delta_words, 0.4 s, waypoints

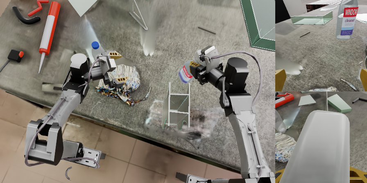R 222 751 350, -48 45 75, 84 0 54, 26. L -65 832 364, 93 18 32, 31 7 -95, 93. Camera 1051, 0 96 30, 100 0 0

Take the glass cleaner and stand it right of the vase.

R right 69 down 30 near 74 cw 15 close 26 L left 83 down 41 near 9 tipnear 4 ccw 19 open 1
